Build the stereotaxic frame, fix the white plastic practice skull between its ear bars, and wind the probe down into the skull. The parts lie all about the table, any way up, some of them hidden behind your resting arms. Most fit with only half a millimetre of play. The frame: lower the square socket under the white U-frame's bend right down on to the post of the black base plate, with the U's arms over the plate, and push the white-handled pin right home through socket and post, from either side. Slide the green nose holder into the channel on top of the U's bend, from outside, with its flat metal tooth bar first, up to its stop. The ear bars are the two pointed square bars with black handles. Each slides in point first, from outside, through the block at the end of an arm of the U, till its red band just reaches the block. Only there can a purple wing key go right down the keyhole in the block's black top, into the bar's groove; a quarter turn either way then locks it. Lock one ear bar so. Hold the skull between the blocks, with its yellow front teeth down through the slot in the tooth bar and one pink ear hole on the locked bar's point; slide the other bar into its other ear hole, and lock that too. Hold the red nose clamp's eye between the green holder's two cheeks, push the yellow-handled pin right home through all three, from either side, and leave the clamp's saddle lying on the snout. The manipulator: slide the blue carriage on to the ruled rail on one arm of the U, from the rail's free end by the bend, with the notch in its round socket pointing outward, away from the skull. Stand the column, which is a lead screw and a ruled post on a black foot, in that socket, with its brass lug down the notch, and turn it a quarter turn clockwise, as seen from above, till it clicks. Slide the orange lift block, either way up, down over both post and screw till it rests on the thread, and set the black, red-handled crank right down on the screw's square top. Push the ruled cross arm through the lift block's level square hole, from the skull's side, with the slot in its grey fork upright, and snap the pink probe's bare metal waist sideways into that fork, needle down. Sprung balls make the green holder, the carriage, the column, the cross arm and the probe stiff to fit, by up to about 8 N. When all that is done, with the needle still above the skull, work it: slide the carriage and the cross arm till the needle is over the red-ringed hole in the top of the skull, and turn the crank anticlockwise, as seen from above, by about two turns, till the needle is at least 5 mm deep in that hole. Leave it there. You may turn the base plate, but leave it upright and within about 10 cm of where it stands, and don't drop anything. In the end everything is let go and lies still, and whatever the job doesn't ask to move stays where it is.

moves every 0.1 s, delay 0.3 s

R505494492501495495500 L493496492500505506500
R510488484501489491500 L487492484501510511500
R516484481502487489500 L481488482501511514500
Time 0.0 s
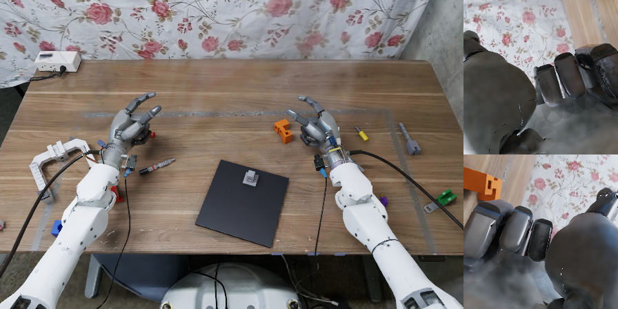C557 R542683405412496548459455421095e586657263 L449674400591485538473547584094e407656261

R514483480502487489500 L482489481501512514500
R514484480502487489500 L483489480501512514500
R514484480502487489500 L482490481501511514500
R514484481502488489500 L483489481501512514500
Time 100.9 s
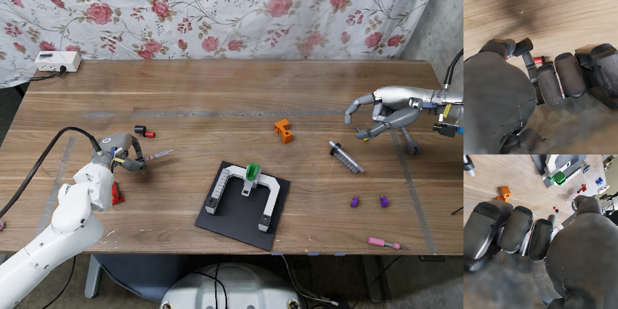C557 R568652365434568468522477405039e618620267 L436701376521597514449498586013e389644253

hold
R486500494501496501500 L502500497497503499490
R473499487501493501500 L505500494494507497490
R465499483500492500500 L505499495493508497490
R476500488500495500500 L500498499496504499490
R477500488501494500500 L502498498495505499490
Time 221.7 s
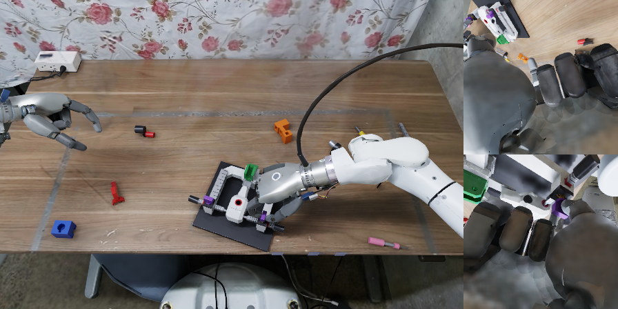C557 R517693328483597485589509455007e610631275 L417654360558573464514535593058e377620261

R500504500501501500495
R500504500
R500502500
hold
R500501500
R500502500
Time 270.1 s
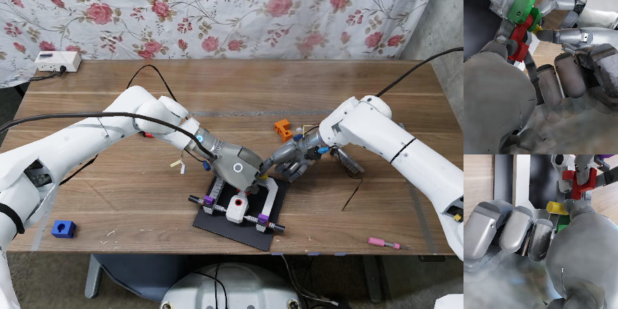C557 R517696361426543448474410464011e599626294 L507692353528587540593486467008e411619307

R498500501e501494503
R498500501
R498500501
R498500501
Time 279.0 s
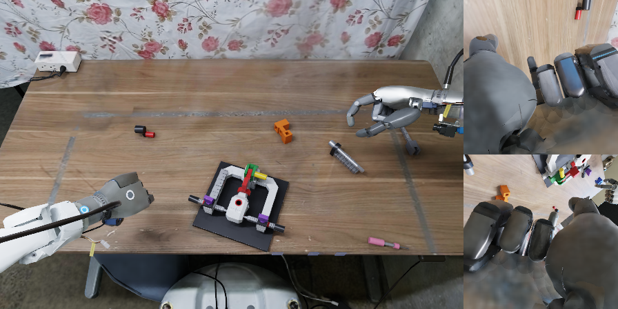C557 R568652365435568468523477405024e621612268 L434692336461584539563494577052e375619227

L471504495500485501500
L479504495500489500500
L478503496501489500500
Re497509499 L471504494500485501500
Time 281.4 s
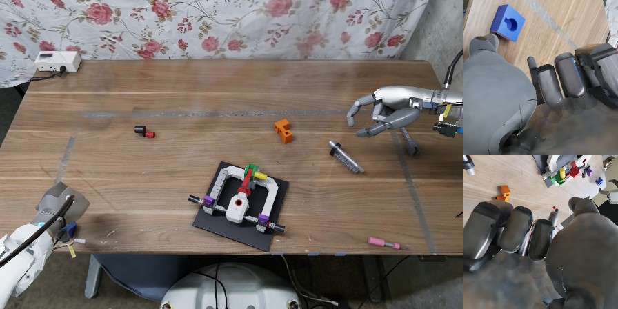C557 R569652365434568468523478405024e619618268 L397697329443582508506494600052e386630207

hold
L496510501
L492520502499500500500
L490525501497499501500
L492521501
L495516501
L495513501
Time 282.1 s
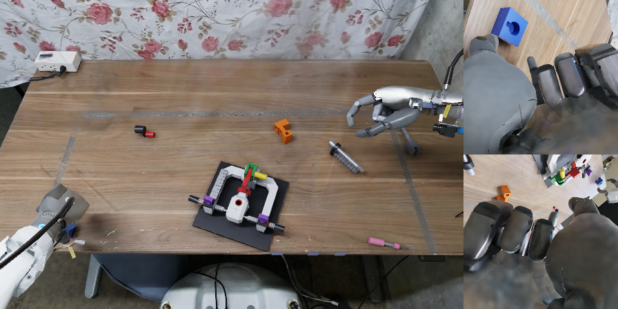C557 R569652365434568468523477405024e619618268 L394703329442581507505495600052e386631208

L495511501
L496509501
L498508501499500501500
L498506501
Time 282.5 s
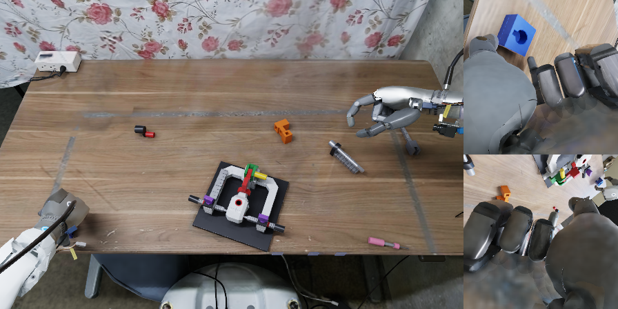C557 R569652365434568468523477405024e619618268 L392709330442581506505496600052e386632210

L498506501
L498505501
L498504501
L498502501
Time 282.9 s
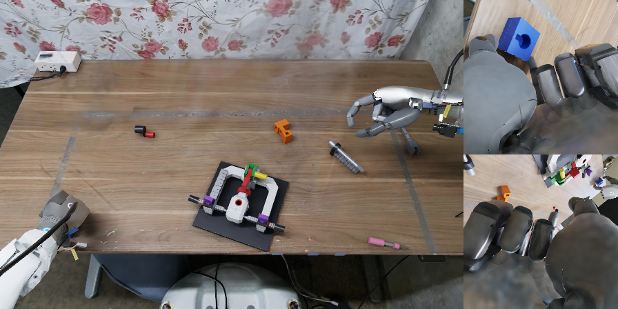C557 R569652365434568468523477405024e619618268 L391712330441581505505497600052e386633211

L499502500
hold
hold
L500500501500500500460
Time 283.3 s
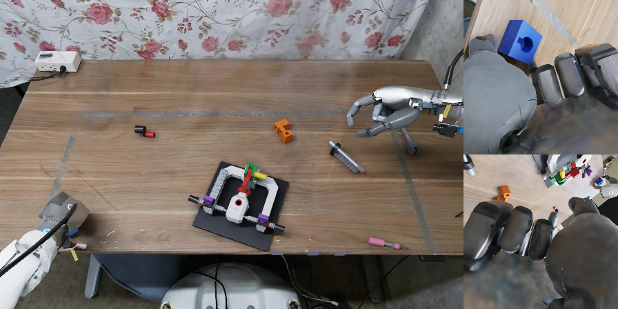C557 R569652365434568468523477405024e619618268 L391713330441581505504497600052e387633211

L500500501500500500460
L500500501500501500469
L500500500500501500469
L499500500500500500469
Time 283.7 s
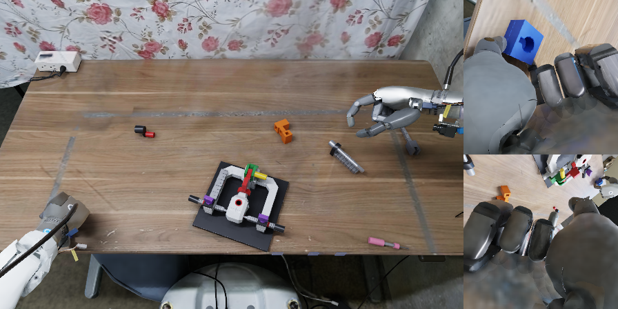C557 R569652365434568468523477405024e619618268 L391713330441581505504497600034e387633211

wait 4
L500496500
L500493500
L501484500
L501477500
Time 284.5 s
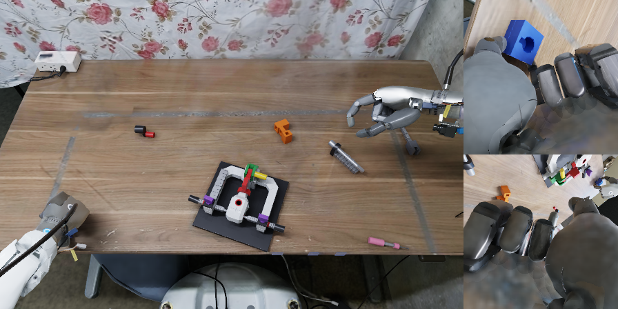C557 R569652365434568468523477405024e619618268 L390713330442581505505497600034e386633211

L501466502
L500459502
L500472503
L499488503
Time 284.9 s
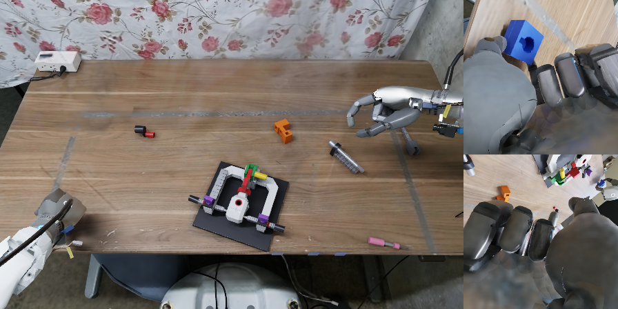C557 R569652365434568468523477405024e619618268 L391705329442581504504498600034e385631210

hold
hold
hold
L513493505500507500490
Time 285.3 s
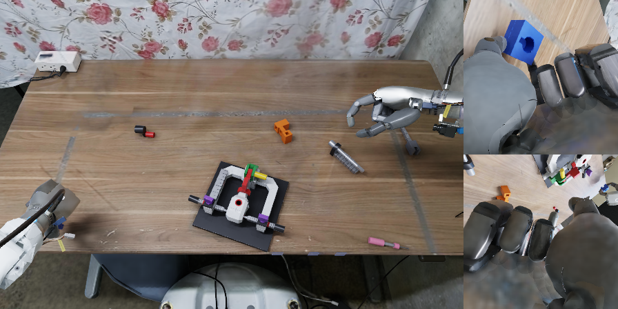C557 R569652365434568468523477405024e619618268 L390698330442581505505497600034e384628210

L525485510500512500490
L525483512501512500490
L526485514501513500490
L529487515501515500490
L524489513501513501490
L524491512501512501490
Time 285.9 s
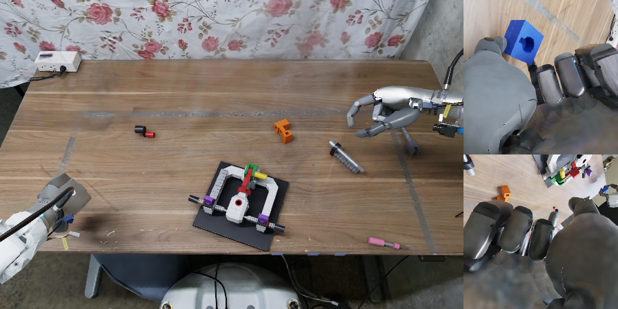C557 R569652365434568468523477405024e619618268 L401693334444581515521497598034e381625214

L529491513501515500490
L524493511500512500490
L523494512500512500490
L529494514500515500490
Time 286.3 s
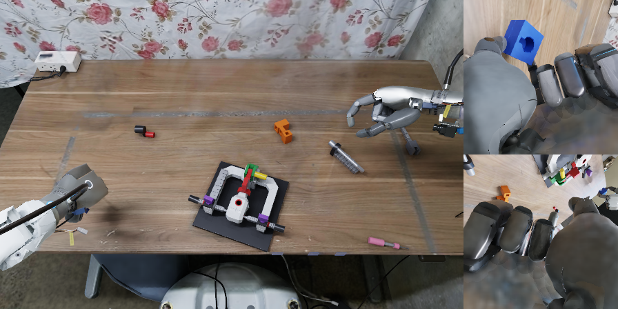C557 R569652365434568468523477405024e619618268 L412689339448581527541496591034e377622221

L523496511501512500490
L523497511501511501490
L529498512500514501490
L524497511500512500490e500504523
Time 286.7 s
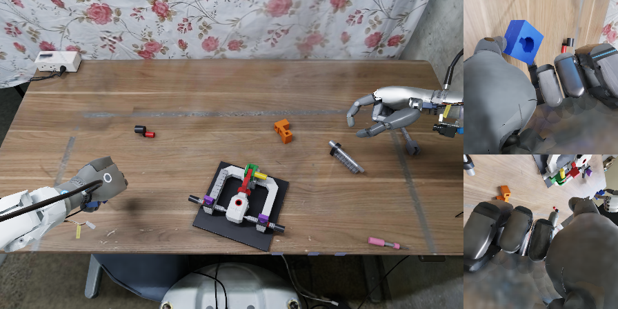C557 R569652365434568468523477405024e619618268 L422686344453581536557495582034e375618231

L522500511500512500490e503511522
L530500513500515499490
L524499511500512500490
L522502510500511501490e507516524
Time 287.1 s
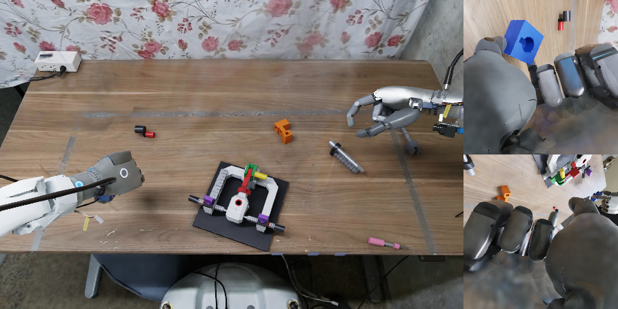C557 R569652365434568468523477405024e619618268 L432686348460580544570496571034e374617240

L529503512500515501490e512528528
L528500511500512499490
L526501512500512499490
L530503513500515500490
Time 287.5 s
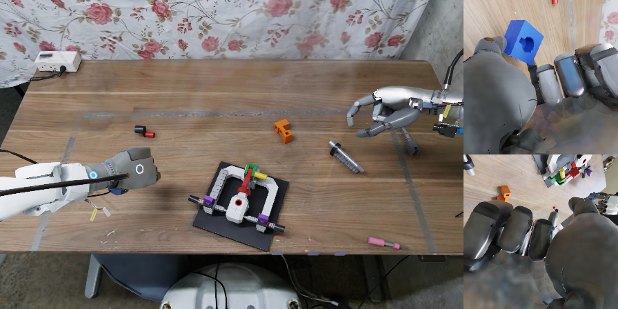C557 R569652365434568468523477405024e619618268 L443686353469580552583496555034e375620251

L526502511499511499490
L527503511499511499490
L530505514500515500490
L527503511500512500490
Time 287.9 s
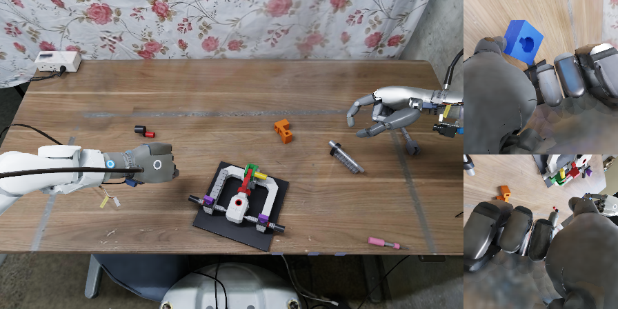C557 R569652365434568468523477405024e619618268 L453686358479580556591496540034e380627262

L527504510500512500490
L531507512500515500490
L527505510499512499490
L526506510499512499490
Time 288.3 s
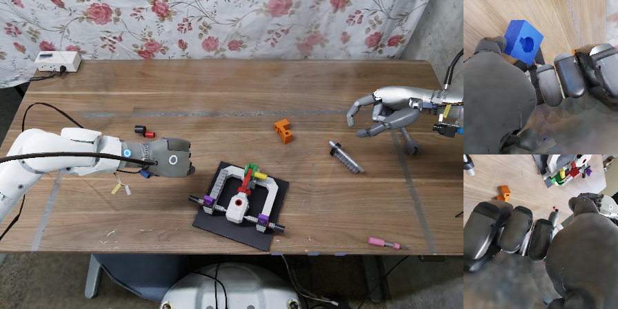C557 R569652365434568468523477405024e619618268 L463688363489579560597496523034e387630274

L529509512500514500490
L527507509500512500490
L527509509500512500490
L529511513500514500490
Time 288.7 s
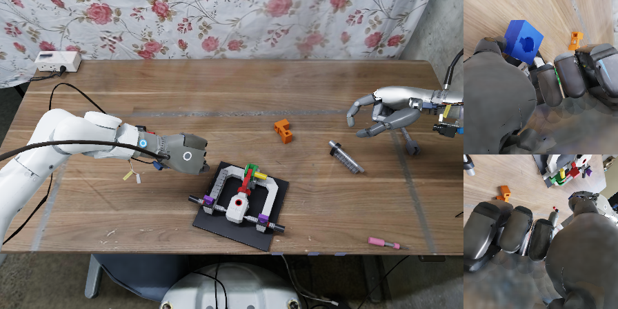C557 R569652365434568468523477405024e619618268 L475690368501579561600496504034e394630285

L527510510499512500490e522488528
L523511509499511501490
L520513509500510501490
L520512507500509500490
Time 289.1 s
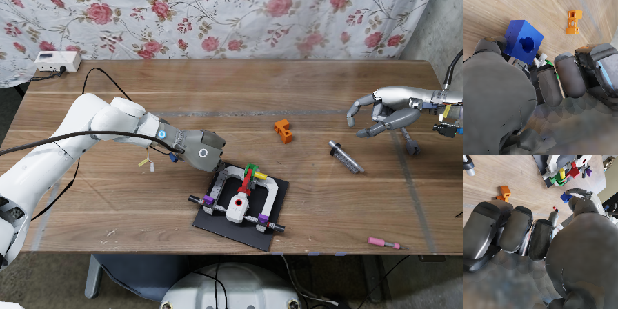C557 R569652365434568468523477405024e619618268 L486693372513579560599495486034e403628296

L515511506500508501490
L509507505500505501490e512488513
L507506501500504500490e507489509
L504508500501504501490
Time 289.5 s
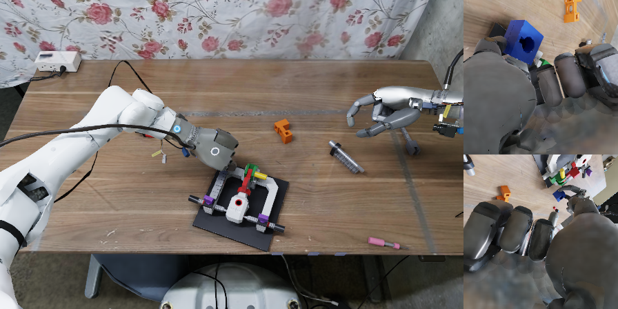C557 R569652365434568468523477405024e619618268 L493698375520579558596496473034e410625304

L505509497500504501490
L503503496
L499500495
L498500493e491492500
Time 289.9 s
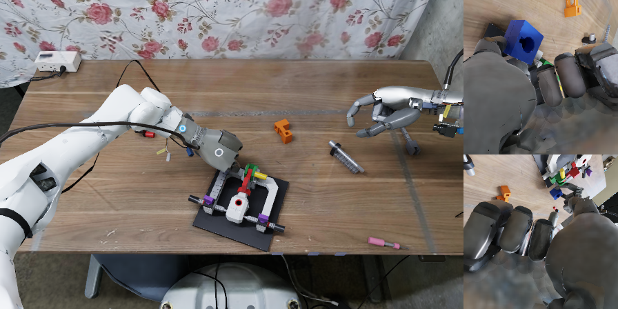C557 R569652365434568468523477405024e619618268 L495700375523579557595496468034e413622306

L498501492e491491500
L496501496
L499501498
hold
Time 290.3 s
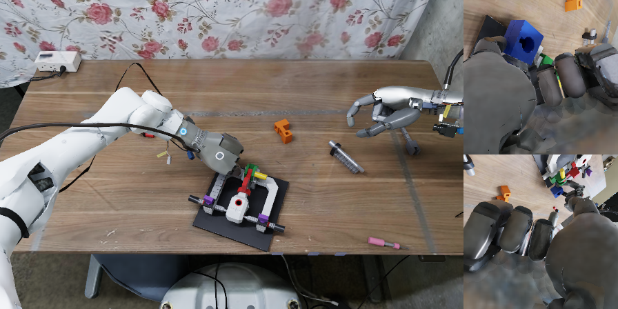C557 R569652365434568468523477405024e619618268 L495700373523579557594496468034e412621306

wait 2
L500499499
L500499497501500499490
L499500496
L499501497
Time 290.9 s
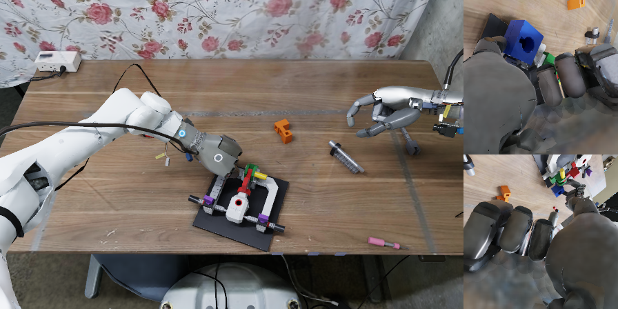C557 R569652365434568468523477405024e619618268 L495700372523579557594496467034e410620306

L500500498
L500499498e497493501
L499500497e496492502
L497501497
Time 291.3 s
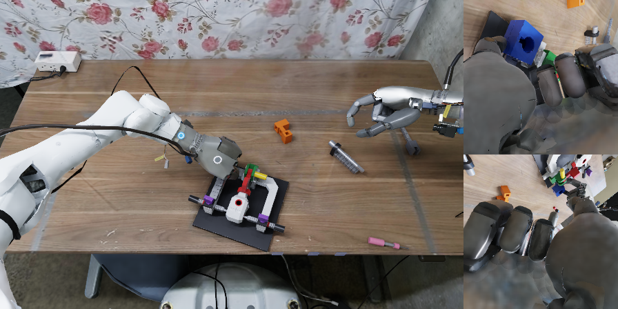C557 R569652365434568468523477405024e619618268 L494700371524578557594496467034e409620305

L498502497
L499501497
L499500498
hold
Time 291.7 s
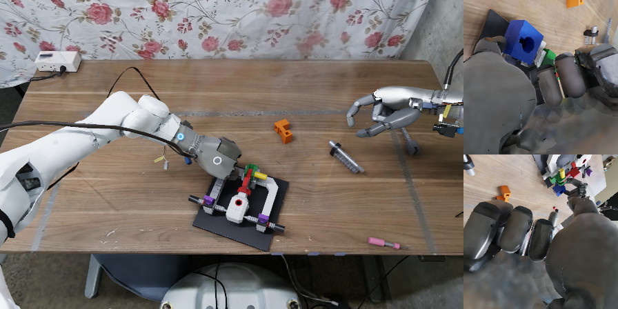C557 R569652365434568468523477405024e619618268 L494700370524578558594496467034e408619306

hold
hold
L498501497
L498501495
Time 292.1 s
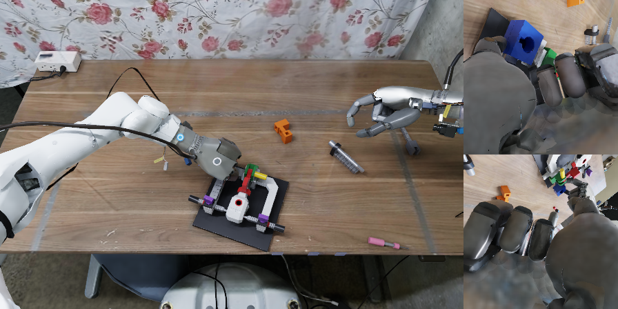C557 R569652365434568468523477405024e619618268 L494700370524578558594496467034e407619305

L498502494
L498502494
L497502493
L497503493
L497503493e495495499
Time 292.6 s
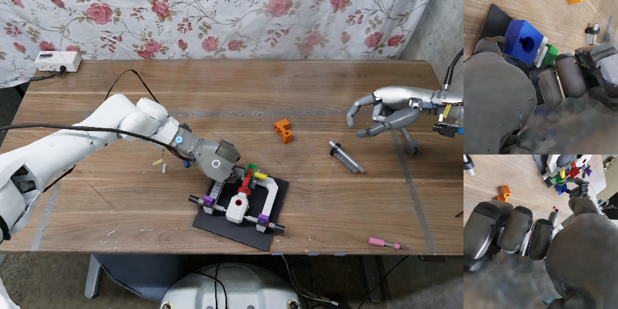C557 R569652365434568468523477405024e619618268 L493700368524578558594496467034e406619304

L497502493e495494499
L496503491
L497503490
L498503489
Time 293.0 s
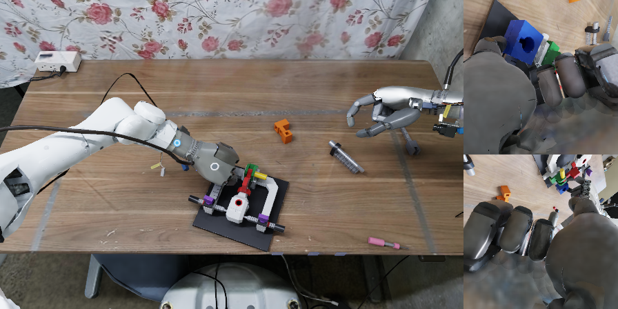C557 R569652365434568468523477405024e619618268 L493700367524578558595496468034e404618303

L498503489
L499503490
L501503492
L501503493
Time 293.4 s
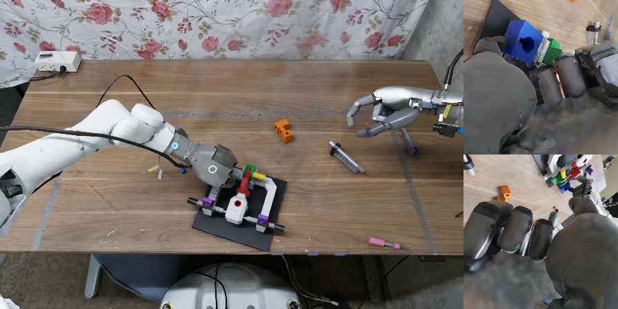C557 R569652365434568468523477405024e619618268 L491700365523577559595496468034e402617302

L501503493
L502503493
L502503493
L501503493
L501503493
L501503493
L501503493
L502503493
L502503494
L502503494
L500503496499498500490
L498502498501495499490
L500503497499498500490
L502505496496503501490
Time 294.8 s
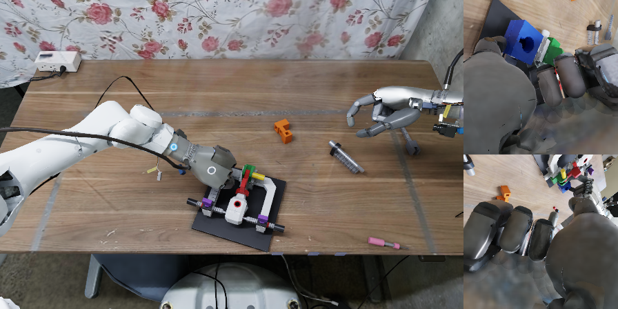C557 R569652365434568468523477405024e619618268 L491700365522578559595496469034e401617302

L499504497497500501490
L497503497500496500490
L499502495501500500490
L502502495501504500490
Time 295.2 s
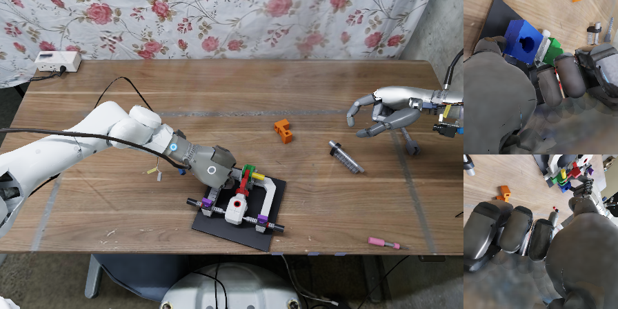C557 R569652365434568468523477405024e619618268 L491700364521579558596495471034e401618301

L500503497499502501490
L499505498497498501490
L499503497500498500490
L500501496504501500490
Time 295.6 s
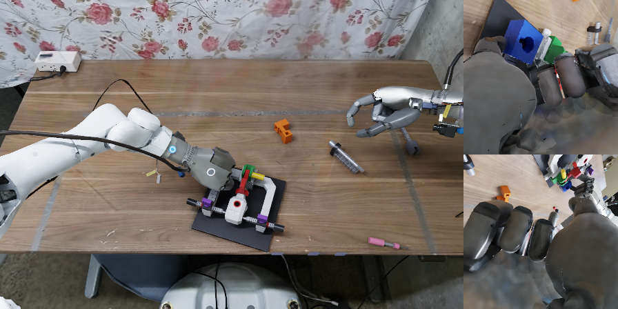C557 R569652365434568468523477405024e619618268 L490701363522578559595495470034e400618300

L500503495500502501490
L501505496495502501490
L500503497498499501490
L498502497502497500490
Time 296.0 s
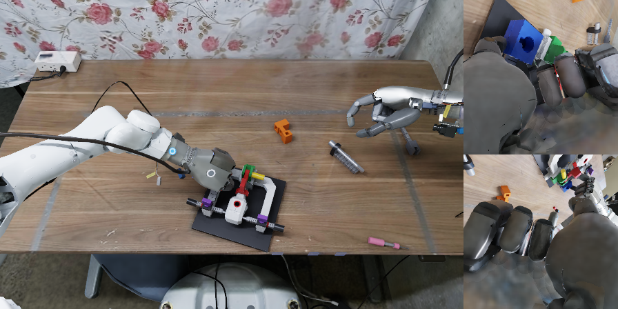C557 R569652365434568468523477405024e619618268 L490701363521577560596496471034e399618300

L500502495502501500490
L502503495499505500490
L501503496499502500490
L499503497499498500490
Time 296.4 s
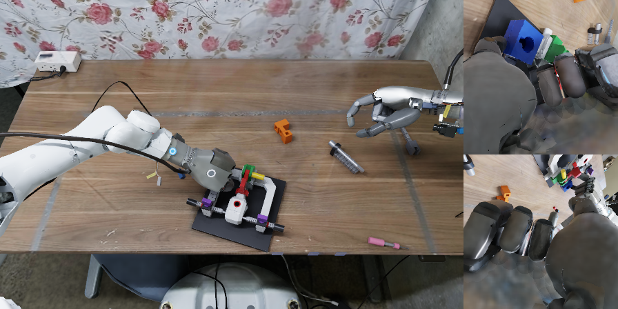C557 R569652365434568468523477405024e619618268 L490701362521578559596496472034e399618300

L500503496e498497500
L500503497
L500503497
L500503497
